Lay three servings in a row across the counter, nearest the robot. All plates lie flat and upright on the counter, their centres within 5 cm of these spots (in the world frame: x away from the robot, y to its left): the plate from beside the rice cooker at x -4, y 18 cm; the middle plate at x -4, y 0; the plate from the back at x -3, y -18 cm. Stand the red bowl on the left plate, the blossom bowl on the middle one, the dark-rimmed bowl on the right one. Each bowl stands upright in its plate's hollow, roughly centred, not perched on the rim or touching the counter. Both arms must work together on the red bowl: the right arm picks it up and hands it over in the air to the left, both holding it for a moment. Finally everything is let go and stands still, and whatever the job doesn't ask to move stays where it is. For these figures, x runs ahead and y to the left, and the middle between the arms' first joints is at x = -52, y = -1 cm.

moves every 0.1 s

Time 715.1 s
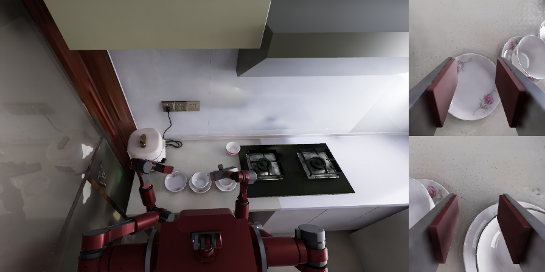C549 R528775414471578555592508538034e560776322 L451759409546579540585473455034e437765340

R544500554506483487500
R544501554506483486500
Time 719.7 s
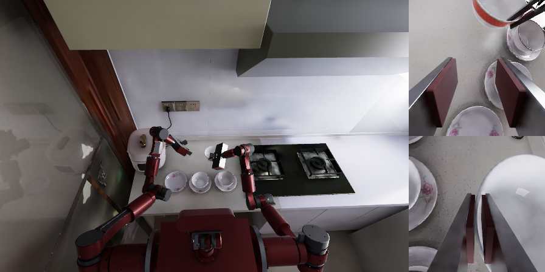C549 R511765427448579533518473595005e573761352 L480750433560580511551473419034e433737362

R454492464500483500495e474496494 L500500500
R456492466499484500495
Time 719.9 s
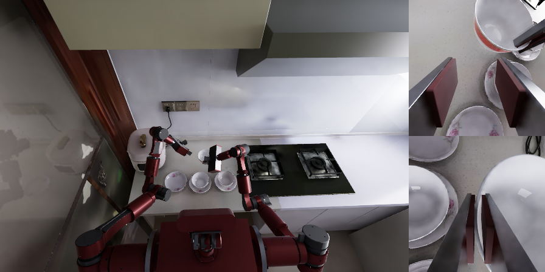C549 R502763419445579526506473596005e568760350 L480750433560580511551473419034e433737362

R467494474500488500495
R475495481500491500495
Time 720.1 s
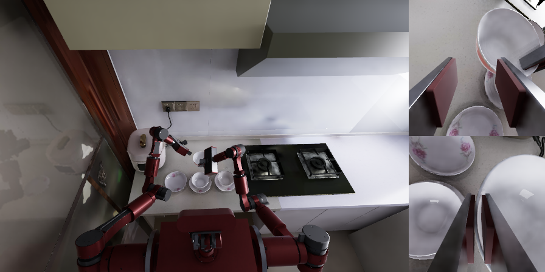C549 R496762414443579522498472596005e565759350 L480750433560580511551473419034e433737362

R488498490500496500495
R496499497
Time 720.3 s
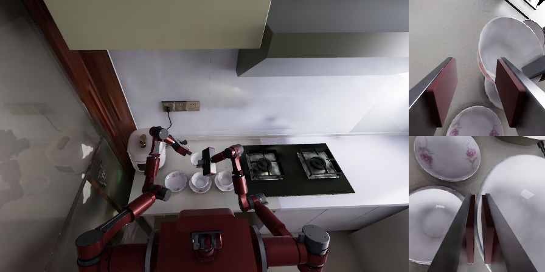C549 R494761412442579520496472596005e564758350 L480750433560580511551473419034e433737362

hold
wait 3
L511512502
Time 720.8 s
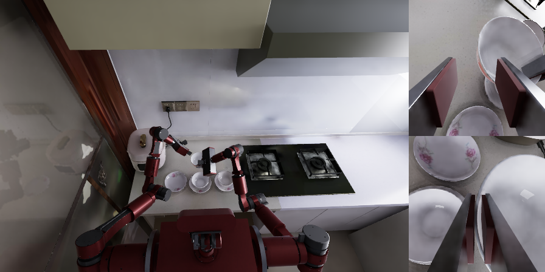C549 R494761412442579520496472596005e564758350 L481751433560579511551472419034e433738362

L523525503
L523526502
